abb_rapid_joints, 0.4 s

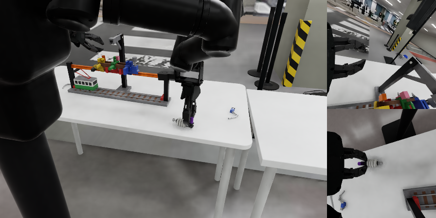R joints -58 -69 90 -102 -9 48 54, 390 -415 29, -1 -2 -100, 96 -28 0, 17. L joints -63 29 -71 -52 5 0 -23, 757 132 215, 71 -49 -50, -64 -17 -75, 25. Camera -420 -484 559, 84 19 -50, 22 -98 1
T_ROB_R: MoveAbsJ [-58.1,-69.4,89.8,-102.2,-9.4,47.6,54.5], vmax, fine, tool0;
T_ROB_R: g_MoveTo 17.2;
T_ROB_L: MoveAbsJ [-62.5,28.5,-70.5,-52.3,5.5,-0.3,-22.9], vmax, fine, tool0;
T_ROB_L: g_MoveTo 24.8;

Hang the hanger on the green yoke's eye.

T_ROB_R: MoveAbsJ [-61.2,-72.4,89.4,-107.3,-8.3,50.2,58.4], vmax, fine, tool0;
T_ROB_R: g_MoveTo 0.0;
T_ROB_L: g_MoveTo 25.3;
